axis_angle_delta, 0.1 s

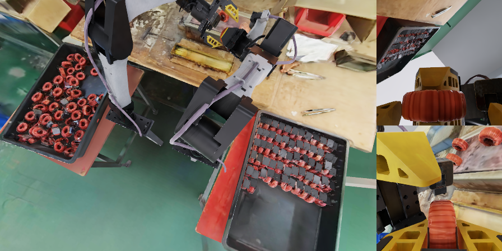R 376 -110 226, 57 77 -30, 38 -57 -72, 19. L 380 -103 238, -10 -95 -31, 71 -29 65, 76. Camera -77 -168 654, 23 12 -96, 41 -91 -1

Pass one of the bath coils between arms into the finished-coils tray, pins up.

right position: -0.3 -0.5 1.1; rotation: -0.09 -0.89 0.45 2.0; gripper: 0.0
left position: 0.1 1.1 0.1; rotation: 0.62 0.77 -0.17 0.3; gripper: 7.6
